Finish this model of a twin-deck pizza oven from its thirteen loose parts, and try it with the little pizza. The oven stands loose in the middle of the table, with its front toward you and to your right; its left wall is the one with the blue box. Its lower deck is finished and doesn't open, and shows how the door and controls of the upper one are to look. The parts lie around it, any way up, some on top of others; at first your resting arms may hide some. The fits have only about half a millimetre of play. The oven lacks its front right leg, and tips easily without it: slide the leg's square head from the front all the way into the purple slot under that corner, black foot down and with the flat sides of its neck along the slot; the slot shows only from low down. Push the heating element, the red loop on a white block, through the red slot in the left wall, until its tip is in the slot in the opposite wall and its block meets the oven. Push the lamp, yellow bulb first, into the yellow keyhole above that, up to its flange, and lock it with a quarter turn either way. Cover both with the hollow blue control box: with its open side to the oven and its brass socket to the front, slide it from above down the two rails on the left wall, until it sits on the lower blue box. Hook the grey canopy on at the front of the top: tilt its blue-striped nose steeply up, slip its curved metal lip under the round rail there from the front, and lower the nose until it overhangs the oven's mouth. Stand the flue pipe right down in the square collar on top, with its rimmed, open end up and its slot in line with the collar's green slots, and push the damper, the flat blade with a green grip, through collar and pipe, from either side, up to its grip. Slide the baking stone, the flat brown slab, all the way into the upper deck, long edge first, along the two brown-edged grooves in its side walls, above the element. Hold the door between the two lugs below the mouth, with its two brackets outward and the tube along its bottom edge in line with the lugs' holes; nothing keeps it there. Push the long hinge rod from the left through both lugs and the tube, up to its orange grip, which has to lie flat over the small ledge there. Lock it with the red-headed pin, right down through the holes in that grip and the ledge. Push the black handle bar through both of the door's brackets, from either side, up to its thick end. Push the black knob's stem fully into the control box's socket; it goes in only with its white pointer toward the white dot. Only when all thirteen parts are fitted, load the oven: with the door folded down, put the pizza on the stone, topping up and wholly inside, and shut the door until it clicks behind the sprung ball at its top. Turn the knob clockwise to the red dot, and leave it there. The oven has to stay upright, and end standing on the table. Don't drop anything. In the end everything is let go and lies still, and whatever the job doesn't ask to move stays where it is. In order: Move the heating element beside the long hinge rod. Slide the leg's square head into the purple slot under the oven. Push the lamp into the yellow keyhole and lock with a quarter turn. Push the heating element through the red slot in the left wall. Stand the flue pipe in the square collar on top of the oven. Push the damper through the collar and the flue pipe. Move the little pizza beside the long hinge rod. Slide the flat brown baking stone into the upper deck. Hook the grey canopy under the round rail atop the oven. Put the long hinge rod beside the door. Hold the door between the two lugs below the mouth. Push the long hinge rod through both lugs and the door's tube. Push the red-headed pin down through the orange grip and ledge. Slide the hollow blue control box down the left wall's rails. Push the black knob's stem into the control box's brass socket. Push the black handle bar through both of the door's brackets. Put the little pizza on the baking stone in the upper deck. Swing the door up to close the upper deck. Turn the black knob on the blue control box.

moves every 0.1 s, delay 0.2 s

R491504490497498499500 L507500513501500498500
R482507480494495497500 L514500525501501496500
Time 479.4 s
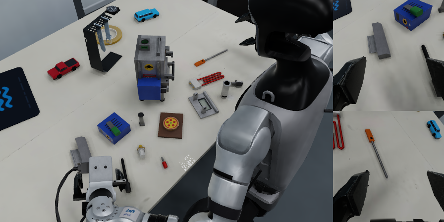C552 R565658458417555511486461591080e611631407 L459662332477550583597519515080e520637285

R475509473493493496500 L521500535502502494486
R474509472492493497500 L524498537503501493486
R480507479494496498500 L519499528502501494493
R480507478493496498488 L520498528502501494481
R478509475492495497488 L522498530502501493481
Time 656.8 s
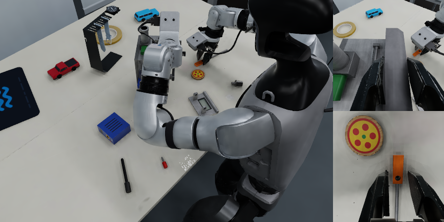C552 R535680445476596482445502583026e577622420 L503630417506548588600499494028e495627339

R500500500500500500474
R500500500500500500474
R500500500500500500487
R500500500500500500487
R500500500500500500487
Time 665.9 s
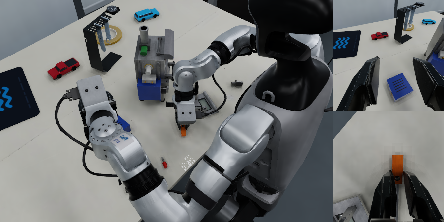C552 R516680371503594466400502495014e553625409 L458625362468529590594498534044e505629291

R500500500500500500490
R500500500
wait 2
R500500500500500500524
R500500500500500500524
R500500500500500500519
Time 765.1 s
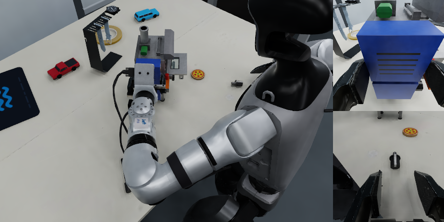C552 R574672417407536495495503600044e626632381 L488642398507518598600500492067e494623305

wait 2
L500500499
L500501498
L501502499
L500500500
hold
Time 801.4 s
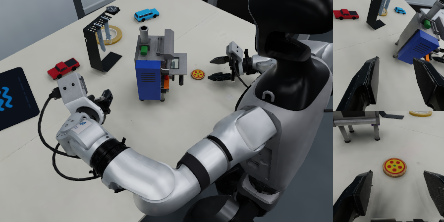C552 R539673428406531516517502598071e614642389 L460628364506538592591460511044e499605294

L494497496
L495498497
L495498498
L496498498
L496498498
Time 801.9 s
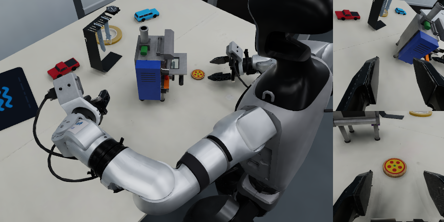C552 R539673428406531516517502598071e614642389 L459627363505538592591460511044e499605294

L497498498
L497498499
L498499499
hold
hold
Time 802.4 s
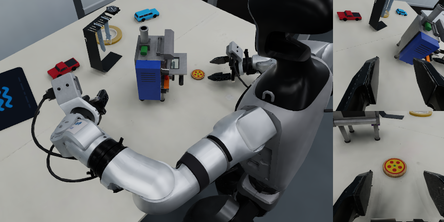C552 R539673428406531516517502598071e614643389 L458627363504538592591460513044e499605294

hold
R494505501
R488510501
R485514502499501499500
R486516503
R487514503
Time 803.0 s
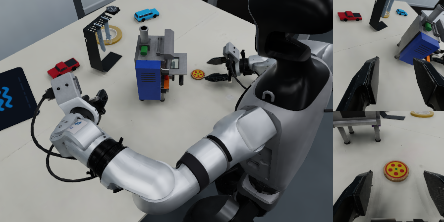C552 R535675428406531515517502599071e611645390 L458627363504538592591460513044e499605294

R489514503
R492510502
R494508502
R497505501501501500495
R498503501501501500495
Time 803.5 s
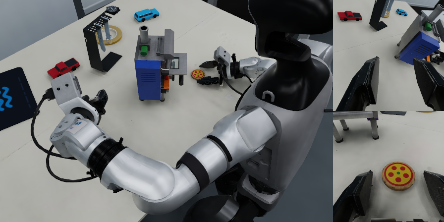C552 R530679429407532516518503598071e606647392 L458627363504538592591460513044e499605294

R499501500501500500491
R500501500500500500493
hold
hold
hold
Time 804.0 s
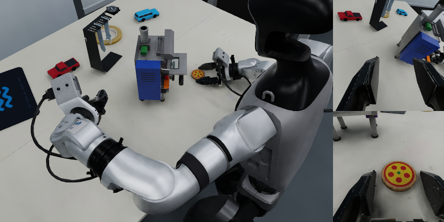C552 R530680429407532517518502598060e605648392 L458627363504538592591460513044e499605294

hold
R500500500500500500460
R500500500500500500460
R500500500500500500460
R500500500500500500460
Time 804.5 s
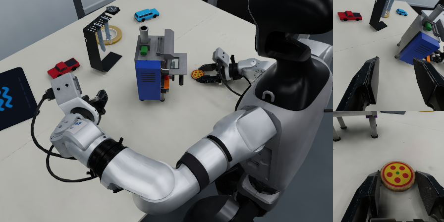C552 R530680429407531517518502598048e605648392 L458627363504538592591460513044e499605294

R500500500500500500460
R500497500
R500494500
R500485500
R500477501
R500481501
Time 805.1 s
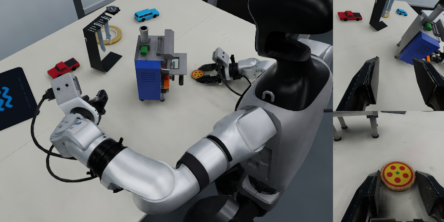C552 R530679428407532516518502598048e606647392 L458627363504538592591460513044e499605294

R499489501
R500496501
R501497502
R500497502
R500497502
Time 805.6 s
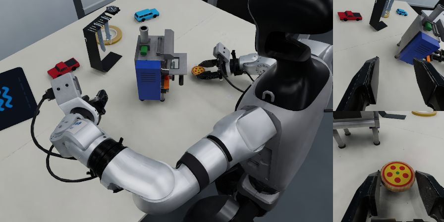C552 R529675428407532516518502598048e608646393 L458627363504538592591460513044e499605294

R500497502
R500498501
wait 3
R503487500502497503490
R505473500503494506490
R502459499504490510490
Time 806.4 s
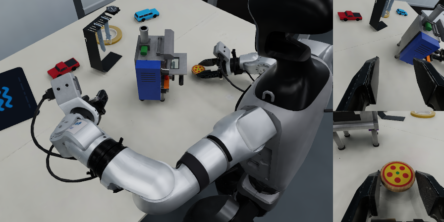C552 R530673429406531517518502598048e608645393 L458627363504538592591460513044e499605294

R498451499504488512490
R495445497503487511490
R493441495502487509490
R487447488499491501490
R483456483496496494490
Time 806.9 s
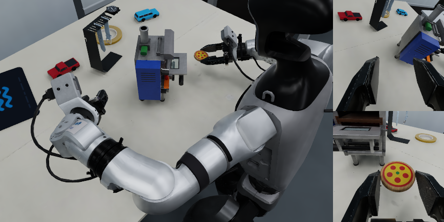C552 R530653428402518501501497600047e611640398 L458627363504538592591460513044e499605294

R476474477496501492490
R473490474496504492490
R475501476497505492490
R479506479498503494490
R484509483498502495490
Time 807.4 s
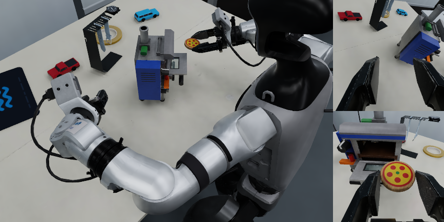C552 R519640419403526500500500600047e607634407 L458627363504538592591460513044e499605294

R487508487498502497490
R489506490
R491505492
R492504494
R494502497
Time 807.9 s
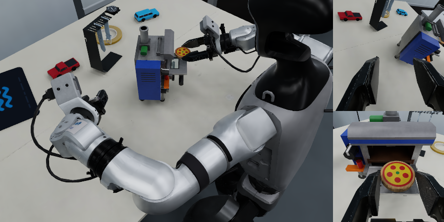C552 R513642413405530501502502600047e600637409 L458627363504538592591460513044e499605294

R493501500
R492501502
R492501503
R494502504
R494502504
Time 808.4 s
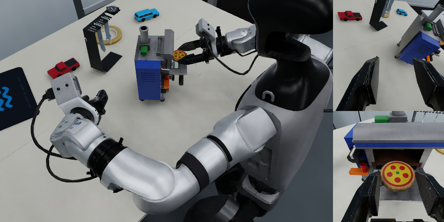C552 R511643411404530500501503600047e598638409 L458627363504538592591460513044e499605294

R496501504
R497500504
R498500504
R498500504
R499500504
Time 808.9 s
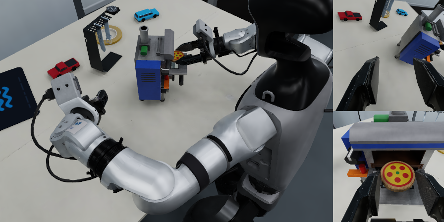C552 R510643411405530500501503600047e596638410 L458627363504538592591460513044e499605294

R499499504
R499499503
R499499502
hold
hold
hold
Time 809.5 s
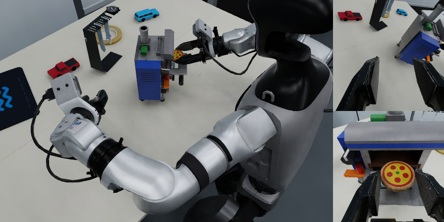C552 R509643412405530501502502600047e596638410 L458627363504538592591460513044e499605294

R497500499500501500490
R494501497500502500490
R493502498
R493504499
R495504500
R495504500
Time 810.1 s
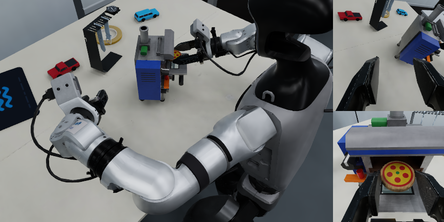C552 R507643411404529503503502600047e593639410 L458627363504538592591460513044e499605294

R494504500
R495503500
R495503501
R494503500
R495503500
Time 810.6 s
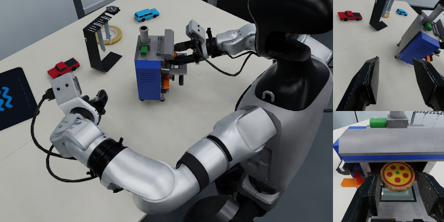C552 R504643411404529503504502600047e590640410 L458627363504538592591460513044e499605294

R495503500
R494503501
R494502500
R494503500
R493502500
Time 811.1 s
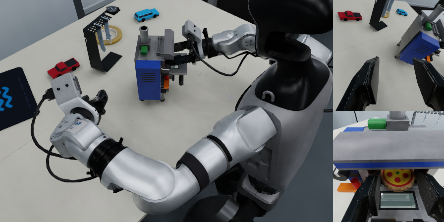C552 R501644411405530503504502600047e588640410 L458627363504538592591460513044e499605294

R495501500
R495502500
R494501499
R495501500
R494501500
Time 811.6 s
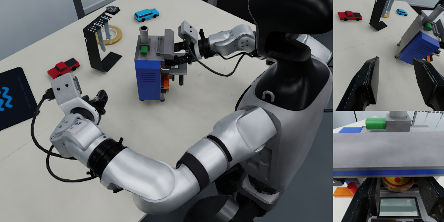C552 R499645411405530503504502600047e586640410 L458627363504538592591460513044e499605294

R493501500
R494500500
R494500500
R493500500
R494500499
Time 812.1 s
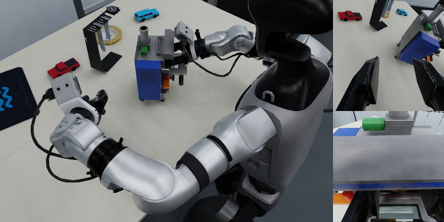C552 R497646412405531503504502600047e583640410 L458627363504538592591460513044e499605294

R496500499
R497500499
R496500499
R497500499
R498499498
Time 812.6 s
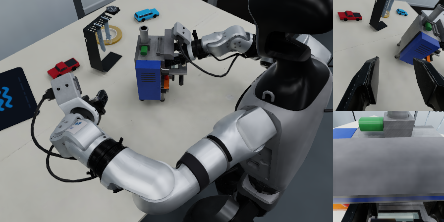C552 R495646412405531504505502600047e582640410 L458627363504538592591460513044e499605294

R499499498
R499499498
R499499498
R499499498
hold
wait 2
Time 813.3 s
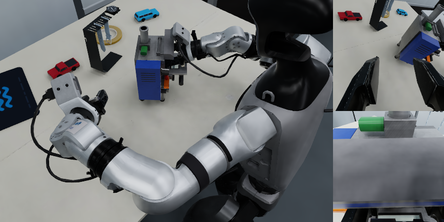C552 R494646412405530503504502600047e581641410 L458627363504538592591460513044e499605294

hold
R500500500500500500514
R500500500500500500507
hold
hold
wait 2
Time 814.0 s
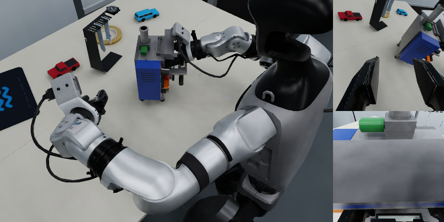C552 R494646412405530503504502600052e581640410 L458627363504538592591460513044e499605294

R501499500
R502499500
R504498499
R506498499
R507498499
R507499500
R509498500
R511498500
R509498500
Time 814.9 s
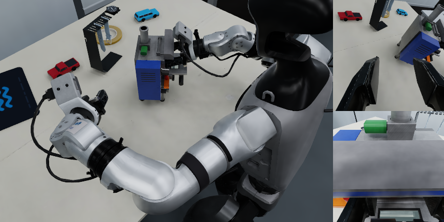C552 R497645411405530503503501600053e583640410 L458627363504538592591460513044e499605294

R507498500
R508498501
R510499501
R510499501
R507499500
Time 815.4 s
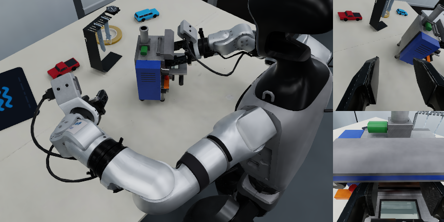C552 R500644411405530503503501600053e586640411 L458627363504538592591460513044e499605294

R504500501
R503501501
R503502501
R502502501
R502502501
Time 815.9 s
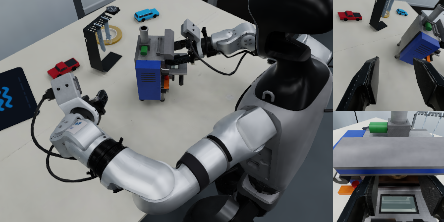C552 R501643411404529503503502600053e587640411 L458627363504538592591460513044e499605294

R502502501
R501501501
hold
hold
hold
